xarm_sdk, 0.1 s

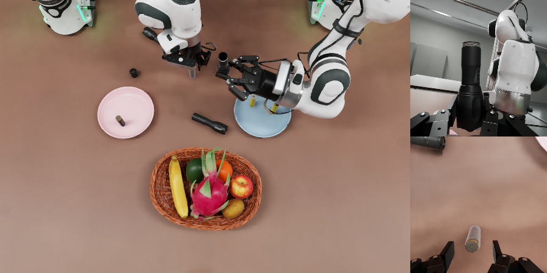R 248 -32 70, -1 0 -100, -25 -97 0, 58. L 385 68 274, -25 -94 24, -94 30 17, 38. Camera 856 33 1050, -33 -2 -94, 0 100 -2
right.set_servo_cartesian([247.5, -31.8, 69.6, 179.9, 0.5, -14.5])
right.set_gripper_position(551)
left.set_servo_cartesian([384.8, 67.8, 274.2, 34.7, -73.0, 39.1])
left.set_gripper_position(360)

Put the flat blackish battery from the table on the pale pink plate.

right.set_servo_cartesian([248.7, -31.4, 72.0, 179.9, 0.3, -14.5])
right.set_gripper_position(557)
left.set_servo_cartesian([384.9, 67.8, 274.0, 35.1, -73.1, 38.6])
left.set_gripper_position(0)
